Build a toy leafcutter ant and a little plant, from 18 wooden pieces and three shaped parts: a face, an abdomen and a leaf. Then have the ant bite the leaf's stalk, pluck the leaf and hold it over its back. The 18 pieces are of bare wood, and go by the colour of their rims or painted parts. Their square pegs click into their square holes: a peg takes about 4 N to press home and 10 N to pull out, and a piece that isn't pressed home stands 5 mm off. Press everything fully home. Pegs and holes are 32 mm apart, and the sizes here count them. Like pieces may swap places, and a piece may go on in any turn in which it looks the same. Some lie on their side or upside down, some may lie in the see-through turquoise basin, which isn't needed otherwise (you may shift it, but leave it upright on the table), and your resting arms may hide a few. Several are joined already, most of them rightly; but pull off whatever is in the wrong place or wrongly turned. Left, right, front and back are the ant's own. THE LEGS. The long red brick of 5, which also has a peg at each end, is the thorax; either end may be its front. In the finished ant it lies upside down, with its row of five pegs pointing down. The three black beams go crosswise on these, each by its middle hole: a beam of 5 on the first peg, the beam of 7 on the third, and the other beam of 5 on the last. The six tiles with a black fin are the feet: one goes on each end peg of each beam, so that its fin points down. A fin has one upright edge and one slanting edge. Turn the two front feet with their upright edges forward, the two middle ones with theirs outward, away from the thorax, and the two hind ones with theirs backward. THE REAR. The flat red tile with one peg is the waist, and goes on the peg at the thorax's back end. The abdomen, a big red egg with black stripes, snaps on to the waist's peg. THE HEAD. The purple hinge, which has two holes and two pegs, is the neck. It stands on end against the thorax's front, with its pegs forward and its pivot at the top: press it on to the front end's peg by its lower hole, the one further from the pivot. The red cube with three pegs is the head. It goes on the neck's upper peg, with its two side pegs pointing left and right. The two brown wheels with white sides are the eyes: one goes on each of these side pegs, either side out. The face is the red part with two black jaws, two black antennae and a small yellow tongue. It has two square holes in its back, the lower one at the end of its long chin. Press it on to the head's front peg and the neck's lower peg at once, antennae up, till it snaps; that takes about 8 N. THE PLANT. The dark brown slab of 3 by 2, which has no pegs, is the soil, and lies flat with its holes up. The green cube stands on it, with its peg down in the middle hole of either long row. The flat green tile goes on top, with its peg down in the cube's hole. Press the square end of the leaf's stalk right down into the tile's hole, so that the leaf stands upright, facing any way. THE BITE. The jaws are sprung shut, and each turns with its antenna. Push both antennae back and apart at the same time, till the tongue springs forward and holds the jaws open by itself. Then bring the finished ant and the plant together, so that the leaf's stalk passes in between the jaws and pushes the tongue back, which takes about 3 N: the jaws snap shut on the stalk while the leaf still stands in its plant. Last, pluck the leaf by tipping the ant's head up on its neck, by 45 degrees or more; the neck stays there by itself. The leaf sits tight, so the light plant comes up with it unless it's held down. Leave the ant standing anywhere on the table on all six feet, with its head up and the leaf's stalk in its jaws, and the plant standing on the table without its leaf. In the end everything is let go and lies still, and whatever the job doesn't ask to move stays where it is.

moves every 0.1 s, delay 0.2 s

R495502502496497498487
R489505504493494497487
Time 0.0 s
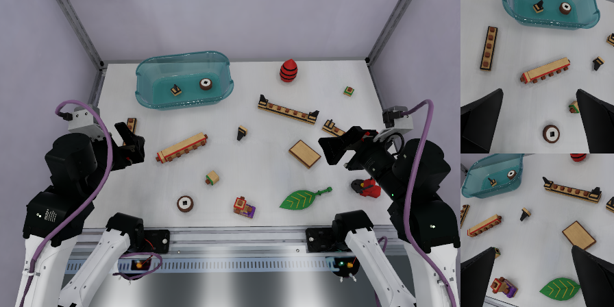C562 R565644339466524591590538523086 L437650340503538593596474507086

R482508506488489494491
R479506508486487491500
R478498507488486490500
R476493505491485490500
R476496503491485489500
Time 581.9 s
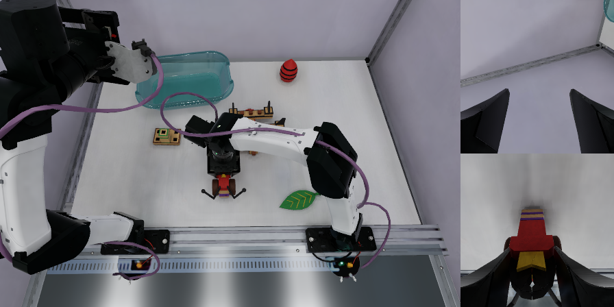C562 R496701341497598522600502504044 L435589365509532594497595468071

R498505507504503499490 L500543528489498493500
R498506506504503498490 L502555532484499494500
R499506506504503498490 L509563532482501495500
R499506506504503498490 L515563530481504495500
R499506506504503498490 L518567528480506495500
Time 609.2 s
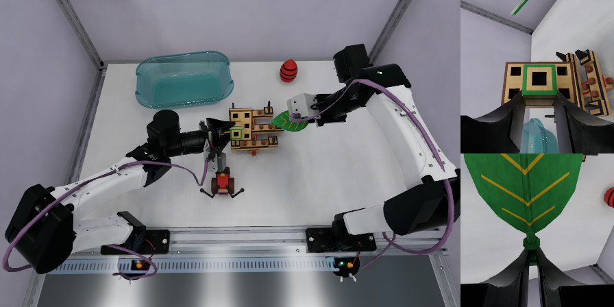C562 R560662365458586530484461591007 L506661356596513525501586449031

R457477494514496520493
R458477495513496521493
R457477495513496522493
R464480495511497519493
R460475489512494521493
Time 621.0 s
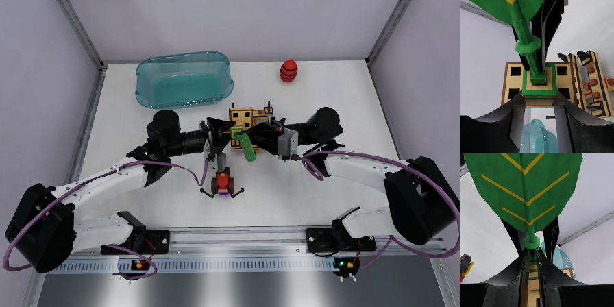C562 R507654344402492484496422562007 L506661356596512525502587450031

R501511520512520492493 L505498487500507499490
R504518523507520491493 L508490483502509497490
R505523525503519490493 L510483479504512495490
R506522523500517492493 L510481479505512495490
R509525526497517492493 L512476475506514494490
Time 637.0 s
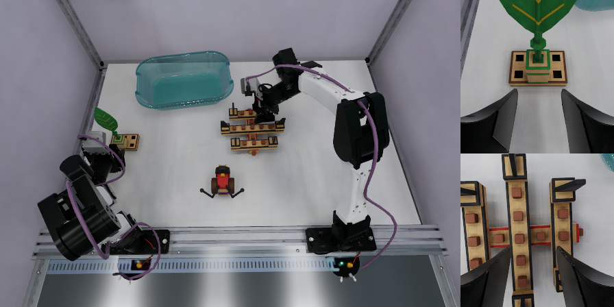C562 R521695391429570500496495600050 L406702364500527596600499500051

R498515488494500498500
R498515488494500498500
R498514488494499498500
R498514488494500498500
R498514488494500498500
R498515488494500498500
R498515488494499498500
R498514488494499498500
R498514488494499498500
R498514488494499498500
R498514488494499498500
R498514488494499498500
R498513489495500498500
R499511490495500499500
R501506493497500499500
R501502497
R501502497
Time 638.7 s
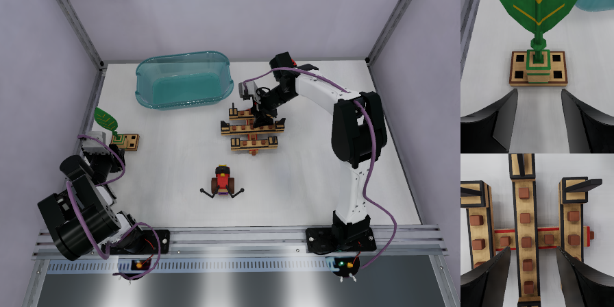C562 R521699389430571497495499600050 L406702364500526596600499500051

R501501497
R501501497
R501502497
R495511496
R490518495
R486522495
R487519498
R489515502
R491511504502501501500
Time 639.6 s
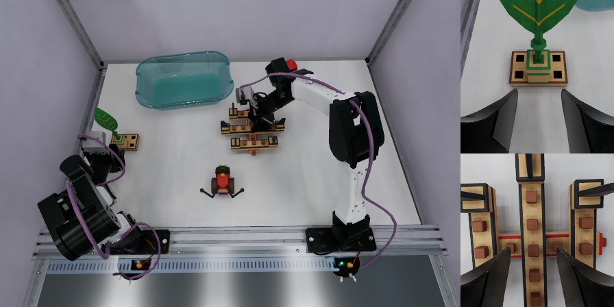C562 R517704386431572494493502600050 L406702364500526596600499500051

R492509504
R493509502
R493509501
R495507502
R495507502
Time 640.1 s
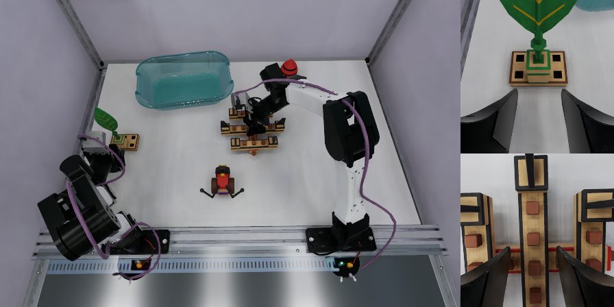C562 R515708386430571495493501600050 L406702364500526596600499500051

R495507502
R496506501
R497505501
R498503502
R499502502
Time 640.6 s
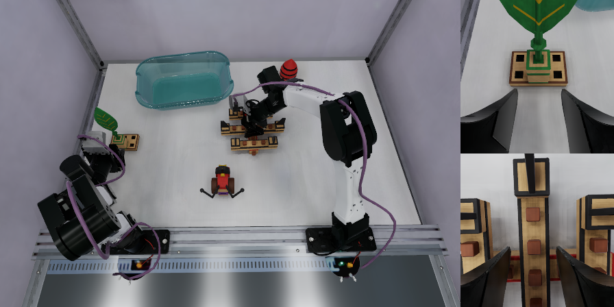C562 R513710386430571495493501600050 L406702364500526596600499500051

R500501502
R500501502
hold
hold
hold
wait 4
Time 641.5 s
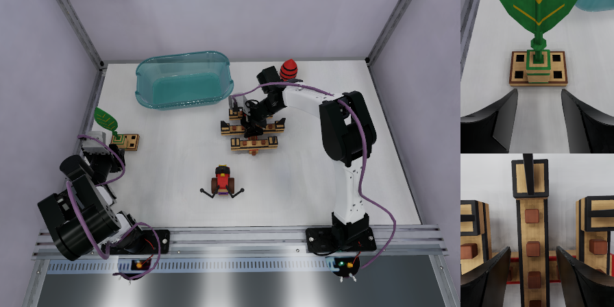C562 R513710387430571496494500600051 L406702364500526596600499500051

hold
hold
hold
R500500500500499500466
R500500499500499500466
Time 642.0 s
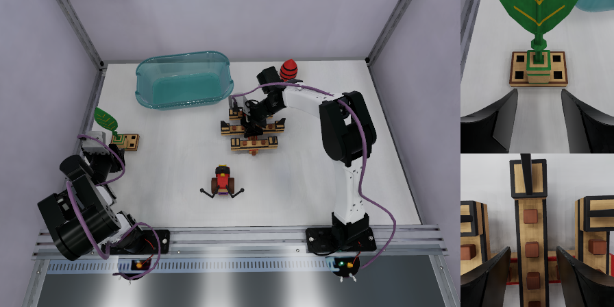C562 R513710387430571496494500600051 L406702364500526596600499500051

R500500500500499500475
R500500499500499500487
R500500499500499500487
R500500499500499500487
R499495501501499501490 L495495500498501501500
R497489502502499502490 L489489500497502502500
R496477504503499504490 L483480497496503503500
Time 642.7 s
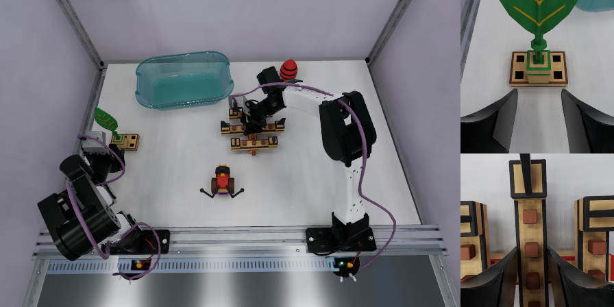C562 R513710387430571496494500600031 L405702364500527596600499500051

R494466505505499505490 L484475492495505503500
R494452506506499505490 L489467486495506503500
R494439506507499505490 L495460482495508504500
R494421503503502506490 L504460476495509502500
R493424505504502507490 L511479480494508499500
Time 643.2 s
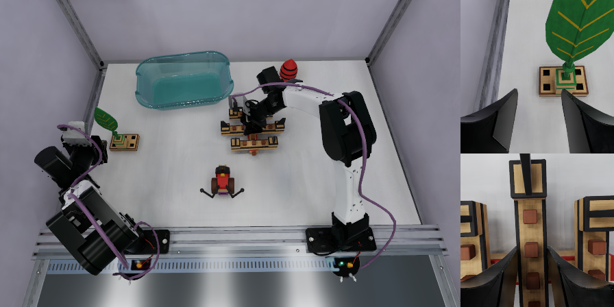C562 R513710386430572495494502600031 L394685364497524597600509501051

R493413501502505508490 L517488476492508496500
R494427499502504507490 L519505482492507493500
R493428493496508508490 L520491476493506494500
R491427490492511508490 L523476473496506496500
R490423486488514509490 L531464466498507497500
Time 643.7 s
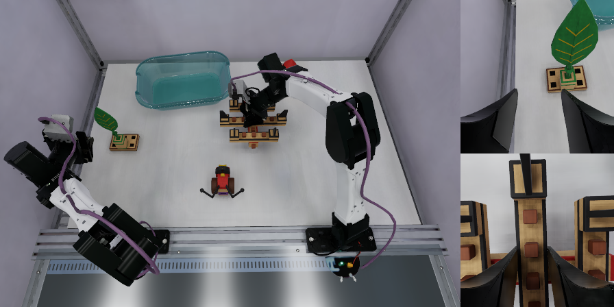C562 R513696387430571496502507600031 L394672357500527596599512496051

R490428489493510510490 L529475474498506497500
R489425486493511511490 L537480473498507495500
R489424482491511511490 L546484472497508492500
R489431485493508511490 L538489477498506492500
R488426483492509512490 L544482476499507494500
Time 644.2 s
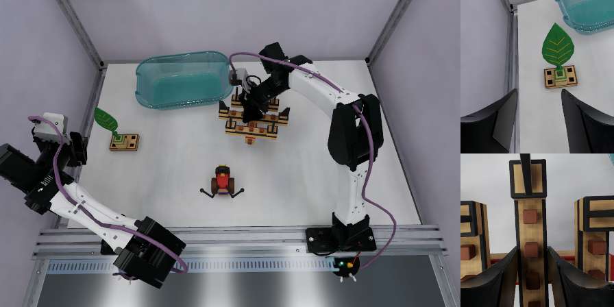C562 R512685384429570497519523595031 L401657347501526597598517494051

R489426481491509512490 L550487480500510496500
R490425477489511512490 L554485482501512499500
R491431481494507512490 L544494488500511498500
R491433480495506512490 L541499490500511497500
R491430477492507512490 L537506495499514499500
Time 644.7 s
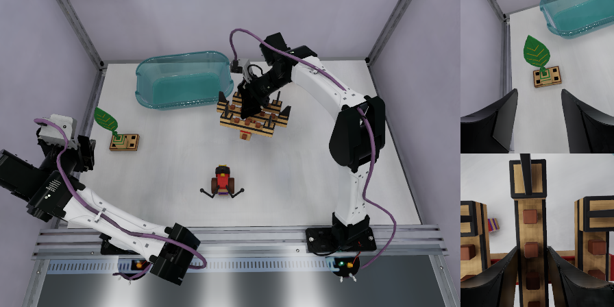C562 R511677381427569497531537588031 L413648341506523597597523489051

R491424474489510512490 L540510498499519503500
R492429476492507511490 L534510499500516503500
R493425472490508512490 L530510500501516505500
R494423468488509512490 L528510501501516507500
R494432471491507511490 L522512501500514505500
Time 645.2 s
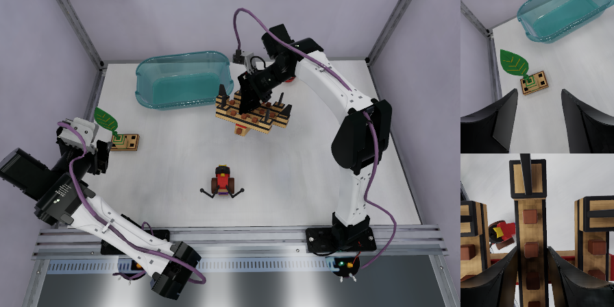C562 R510667378426567497540549577031 L423647341519523595592530474051

R495428468489508512490 L521514502500515507500
R495425465487509512490 L518516501501513509500
R496432470491507512490 L515516501500511507500
R496430467489508512490 L518515500501512508500
R497430463487508511490 L517513501502513510500
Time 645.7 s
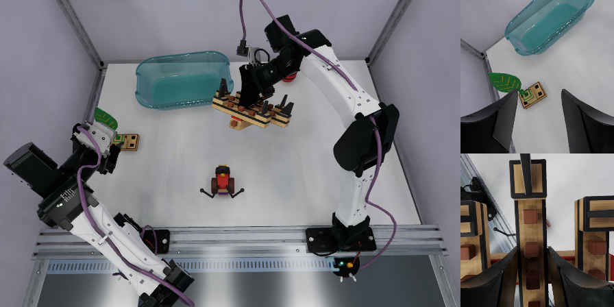C562 R509656373424564496550563560031 L433647342537522590580542457051

R497437467490506511490 L513515501501510507500
R497441468488507510490 L517515500503512508500
R497447468485508509490 L518514499504512509500
R497455470484508507490 L524513498506516511500
R496460473485506507490 L527511497507518512500
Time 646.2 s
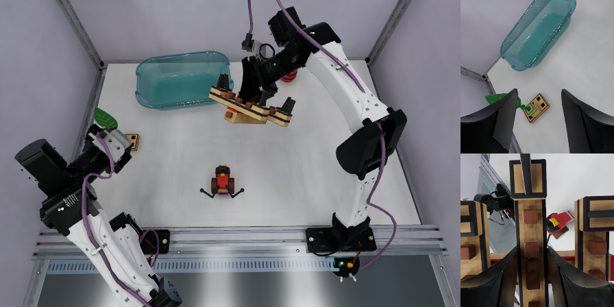C562 R508649368423563495556572542031 L439646342547521586567555450051

R496465474486505507490 L524511497508517512500
R496468476487505506490 L523511496508516512500
R495472477484506505490 L524510495509516512500
R494477476481508504490 L525510493510516511500
R494480476478509502490 L524510492511516510500
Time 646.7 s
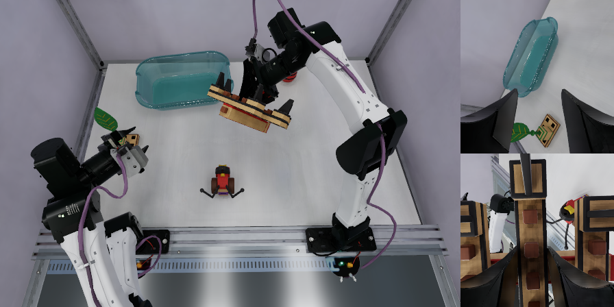C562 R508647365424564491562576519031 L452644339568518571540572444051

R494483476476510501490 L523509492512515510500
R494483477476511501490 L523508491513515509500
R495485478475511500490 L524507489513516508500
R495487478475512499490 L523506488514515507500
R495485479475512499490 L522505488514515507500
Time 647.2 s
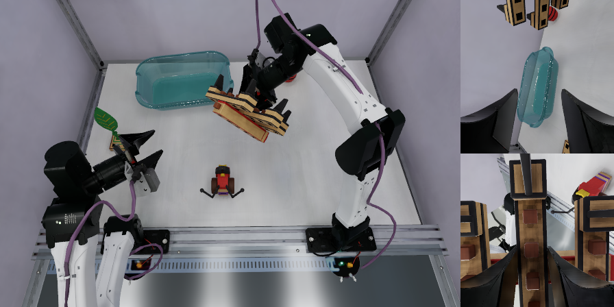C562 R506649361427566486568573490031 L463642334582513556518586452051

R495487479475512498490 L522505485514515506500
R495488480475513497490 L521505484515515505500
R495489481475513496490 L520505483515515503500
R496490481475513496490 L520504481515515503500
R496490482475513495490 L519502480515515502500
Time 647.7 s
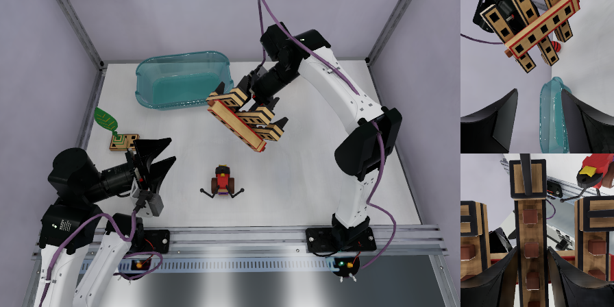C562 R505652359429568480570562464031 L472639326592508538505594467051

R497492483475514494490 L519501477516515501500
R497493483476514494490 L518503479516514500500
R497496484476514493490 L519504481515514499500
R498496484476514492490 L525506500513513499500
R498494486477515492490 L532508517512511499500
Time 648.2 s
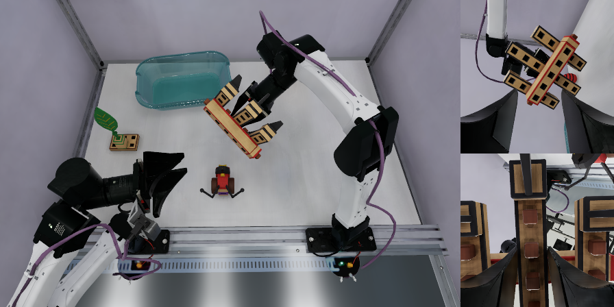C562 R504655356433570474567542439031 L480635314599501513500599487051

R499494486478514492490 L529514537508507500500
R499495486480512493490 L524519544505505501500
R500493486482511493490 L515518543504504500500
R500493487483510494490 L506516537505505499500
R500494487483510494490 L502519531504506499500
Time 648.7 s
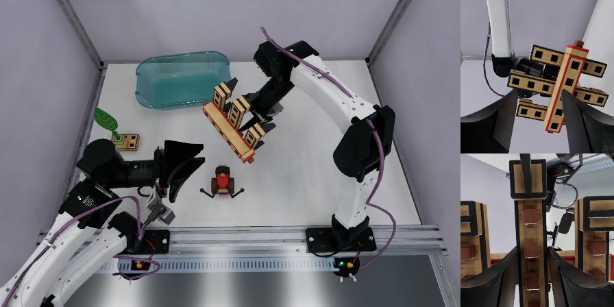C562 R503659354437571469560520422031 L489637327600501508499600495051

R500494487484509495490 L498522528503506499500
R500493488486507496490 L498521519502506500500
R500490488490505498490 L499520513502506500500
R501488489493503500490 L499519508501505500500
R501489490495501501490 L499521507499503500500
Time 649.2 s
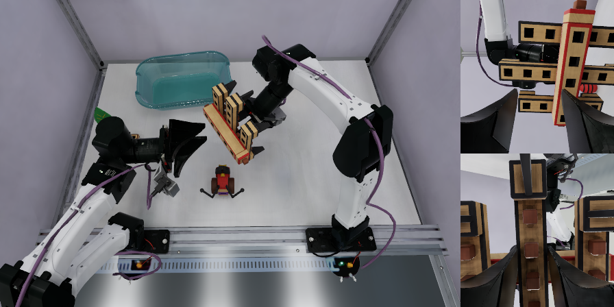C562 R503661354439572467552505415031 L488641341600500505500600499051

R501487490496500501490 L499522506498502501500
R501486490497500502490 L499521505497502501500
R500486490497500502490 L499521505496501501500
R500486490497500502490 L498522506496501501500
R500486490497500502490 L498522505495501502500
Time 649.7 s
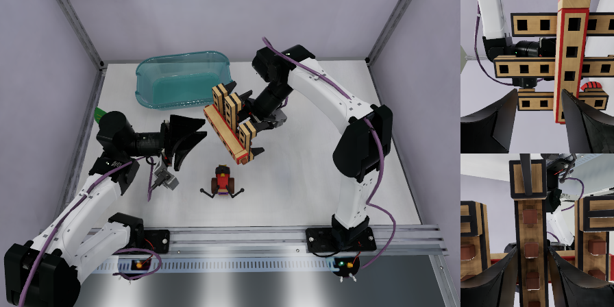C562 R503661353440573466551503414031 L488643344600499502501600503051

R500486490497500502490 L498522505495501502500
R501486490497500502490 L499521502495501502500
R501486490497500502490 L500518500495500501500
R501485490497499502490 L500516498495500501500
R501486490497499503490 L500516498494500501500
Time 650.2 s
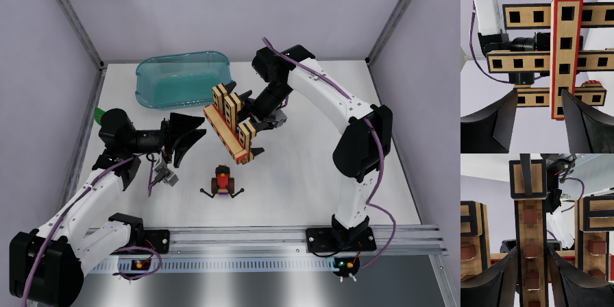C562 R503662353440573466551502414031 L487644347600499502501600505051

R500485490497499503490 L500518498493500502500
R500485490497499503490 L500519498492500502500
R500485490497499503490 L500520498492500502500
R500485491497499503490 L500520498492500502500
R500485490497499503490 L500520498492500502500
R500485490497499503490 L500520498492500502500
R500485491497499503490 L500520498492500502500
R500485491497499503490 L500520498492500502500
R500485491497499503490 L500520498492500502500
R500485491498499503490 L500518499493500502500
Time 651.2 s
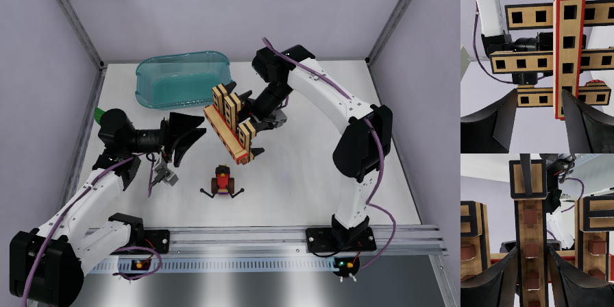C562 R503662353440573466551502414031 L487644346600498502501600506051

R500485491498499503490 L500512499495500501500
R499485492498499503490 L500506500
R499485493498499504490 L500504500
R499485493499499504490 L500502500
R498485493499499504490
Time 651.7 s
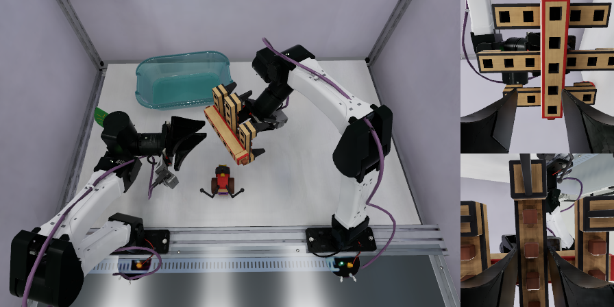C562 R503662353441573465551500414031 L487648346600500502500600500051

R498485494499499504490
R498485494499500504490
R498485494499499504490 L504511501
R498485494499499504490 L508521501
R498485494499499504490 L516515501
R498485494499499504490 L520501501
R498485494499499504490 L520486502503498499500
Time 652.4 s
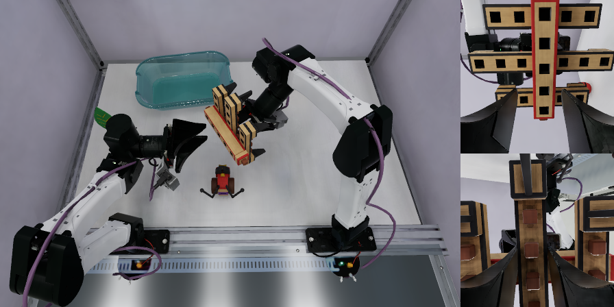C562 R503662352441573465551500414031 L488655346600501500499600496051

R498486494499500504490 L515483505504497499500
R498486495500500504490 L513482508504496499500
R498488496500500504490 L512481508503496499500
R499489497500500504490 L511482507503496499500
R499489497500500504490 L510482507503497499500
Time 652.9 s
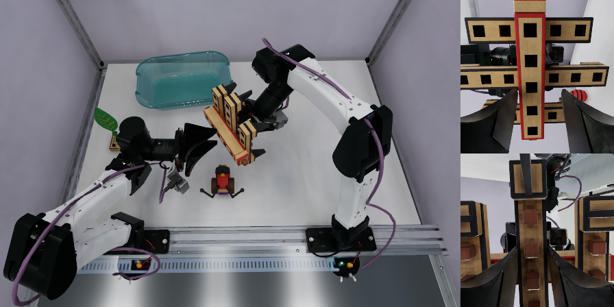C562 R503661352441572464551499414031 L495654345600501499499600497051

R499489497501500503490 L510483507503497499500
R499490497501500503490 L510483507503497499500
R499490498501500503490 L509483506503498499500
R499490498501500503490 L507484506503498498500
R499490498501500503490 L504484506503498498500
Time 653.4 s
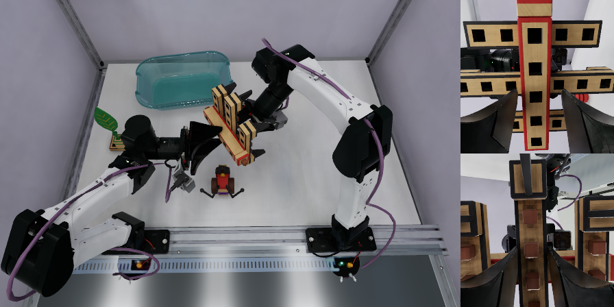C562 R503661351441572464552499414031 L498653345600502500498600497051

R499490498501500503490 L503485505503498498500
R499490498501500503490 L503484504504498498500
R500490498501500503490 L503483504504498498500
R500491498 L503483503504499498500
R500492498 L503484503504499498500
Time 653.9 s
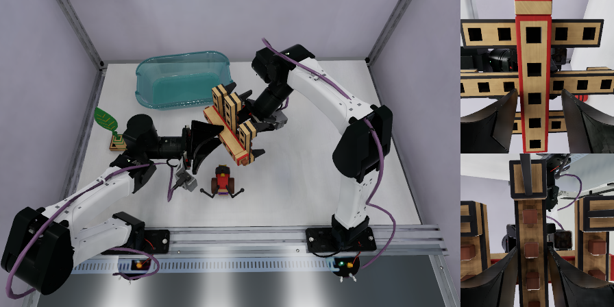C562 R503660351440572464552499414031 L498653346600502501498600496051

R501493498 L503484503504499498500
R501493499 L502484503504499498500
R501494499 L502484503504499498500
R501494499 L503483503504499498500
R501494499 L503483503504499498500
R501495499 L502484503504499498500
R501494499 L502483503504499498500
R501494499 L502483503504499498500
R501494499 L503484503504499498500
R501494499 L502484503504499498500
R501494499 L502483503504499498500
R501495499 L503484503504499498500
R501495499 L503484503504499498500
R501495499 L502484503504499498500
R501495499 L502484503504499498500
R501495499 L502484503504499498500
R500495499 L502484503503499498500
R500496499 L502485503503499498500
L502487503503499499500
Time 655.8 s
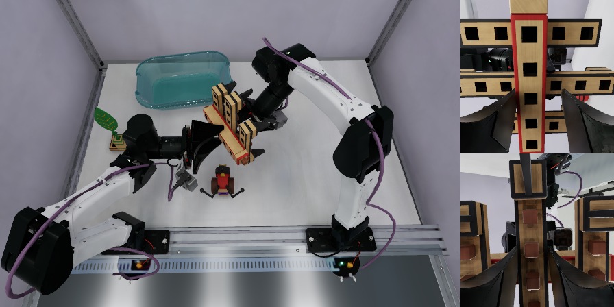C562 R503659351440571464552500414031 L498652346600501501499600497051

L502490502
R500502501 L502491502
R500502501 L502491502
R500502501 L503488502
R499502501 L504485503502500499500
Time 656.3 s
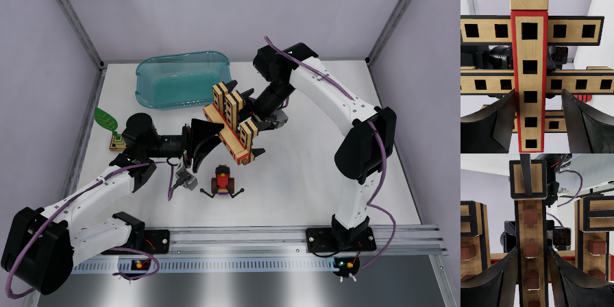C562 R503658351439571464552501414031 L498651346600501501499600498051

R500502501 L504485503
R500503501 L503487503
R500503501 L502491503
R500503501 L502492502
R500503501 L502492502
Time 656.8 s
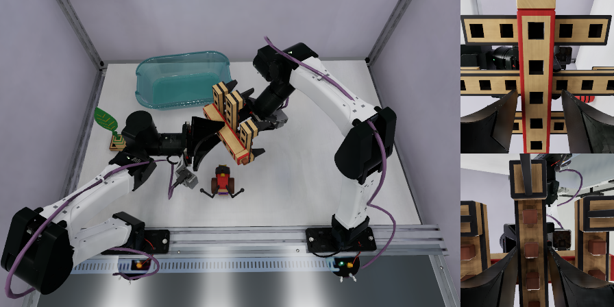C562 R503657351439570464552501414031 L499649346600501501499600499051

R500503501 L502492503
R500503501 L502492503
R500503501 L502492503
R500503501 L502491503
R500503501 L502491502
R500503501 L502491502
R500503501 L502491502
R500503501 L502491502
R500503501 L502491502
R500503501 L501492502
R500503500 L501495502
R500503501 L500498501
R500503501
R500503500
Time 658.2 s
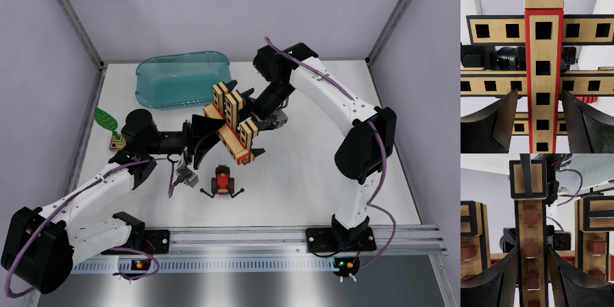C562 R503657351439570464552501414031 L499647346600500501500600500051

R500503500
R500503500
R501503500 L500500500500500500466
R501503500 L500499500500500500467
R500503500 L500500500500500500475
R501504501 L500498500501500499487
R501504501 L500498500501500500487
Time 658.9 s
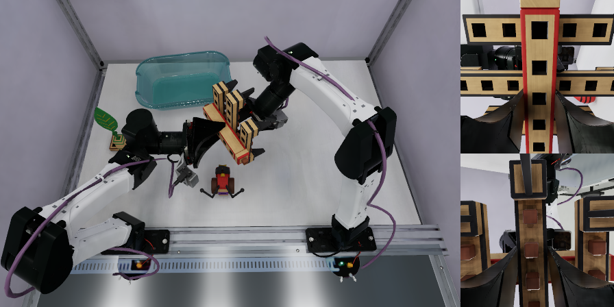C562 R503657351438570464551501414031 L499648347600501501499600499031

R501504501 L500498500501500500487
R501504501500500499521 L500498500
R501504501500500499521 L500498500
R501504501500500499518 L500497500
R500504499 L499496500
R499503499 L500496500
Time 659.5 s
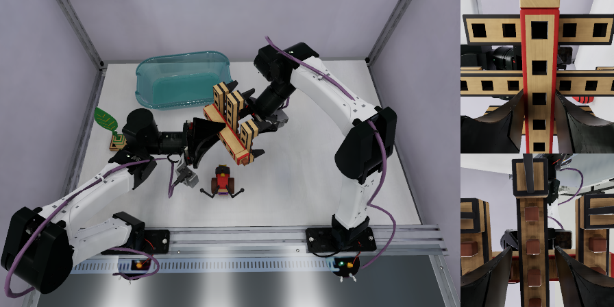C562 R503657351438570464551501414050 L499649346600502501498600498031

R499503499 L500496500
R499503499 L500496500
R511503509499500498500 L499496500
R522502518498501498500 L499496500
R522501519 L500496500
R529504524500504498500 L502496506498499500490
R532510524500506497500 L505493511496498500490
R536512527500508496500 L508490514495498500490
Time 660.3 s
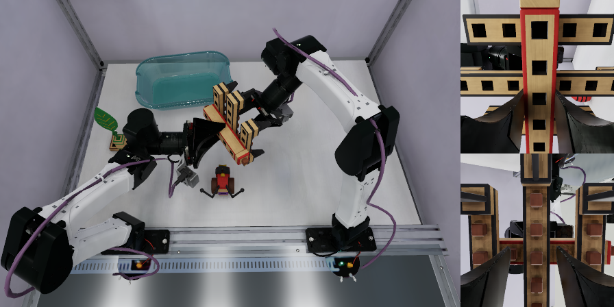C562 R508653356435569467549504413050 L499650347600503502497600495031

R541505526504509497500 L510486518493497500490
R542498521507510497500 L510485519492497501490
R543490516510509498500 L511486521490496502490
R533491508509507497500 L508488515493497501490
R535498510507507496500 L509487516492497501490
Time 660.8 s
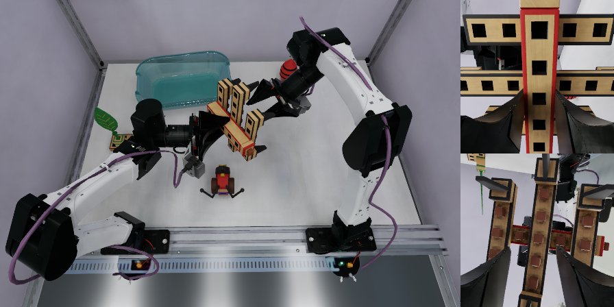C562 R521651366431569480536509407050 L503651354599508506493598481031

R538508514505509494500 L510486517492497501490
R542515519502510494500 L512482520491497501490
R548517520503512493500 L513484521491496501490
R549515519504512492500 L513489520489496502490
R546514515505511492500 L512493518488496502490
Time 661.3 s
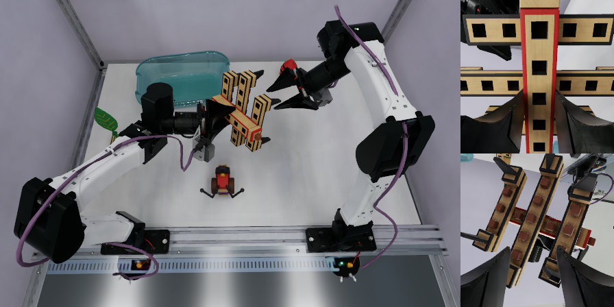C562 R534647372428569494523516404050 L506650362598515509489594467031

R548514515505511492500 L512495518488495503490
R550516515505511491500 L511495517488495503490
R550518515504511491500 L512494516488495502490
R552519514503512490500 L512495516488495502490
R552520511503512490500 L512496516488495503490
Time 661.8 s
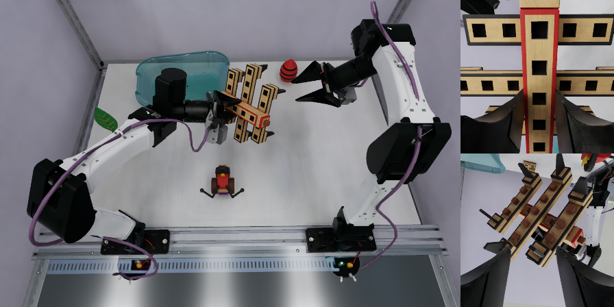C562 R550646378429570510508521403050 L510653369596525513485584448031

R553520510502512490500 L512496515488495503490
R539519506501508491500 L513498517487494504490
R524518504500503492500 L514501517485493505490
R512518501499500492500 L515505518483492506490
R508517501499499493500 L515508517482492507490
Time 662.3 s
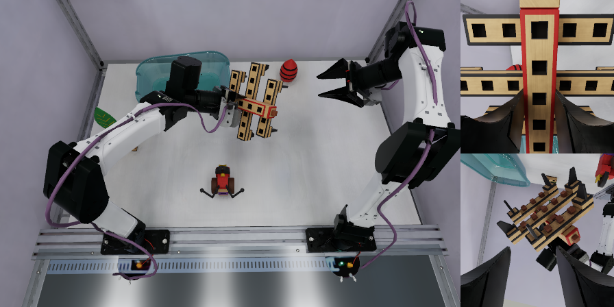C562 R565647381433571522494524403050 L514658376592537515482571432031

R508517501499500493500 L513511514481491508490
R508517501499500493500 L512512512481490509490
R508517501498500493500 L510513509481490509490
R508517500498500493500 L510514508481490510490
R508517500498500493500 L508515506481489510490
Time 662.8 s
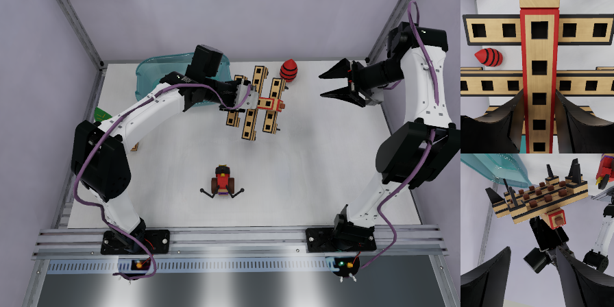C562 R565647382433571522494525403050 L519666383583554514483549415031

R508517500498500493500 L507517504481489511490
R508517500498500493500 L505518501482488511490
R508517500498500493500 L504519499482488512490
R507515500499500494500 L502520496483488513490
R505511501499500495500 L501520495483488514490
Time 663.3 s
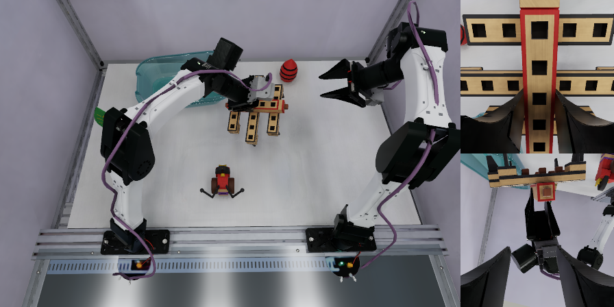C562 R566649381434572521495524403050 L521676386570571510488526404031

R503506501500500497500 L498526492483487515490
R502502501 L496531489483487515490
R502502501 L495524489487490511490
R502501501 L495522491491493506490
R502501501 L498516494495495502490
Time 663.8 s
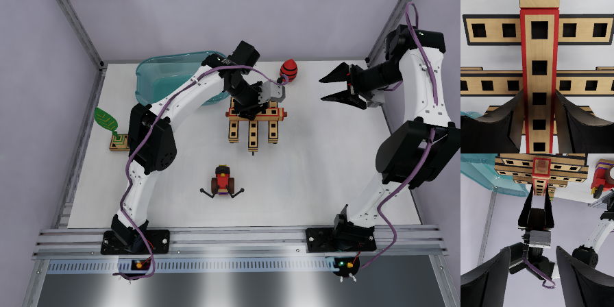C562 R567651381437575521496524403050 L521688384553585504498506400031

L501513497497497499490
L502511497498498498490
L503511497498499497490
L504511498499499497490
L504510498499499497490
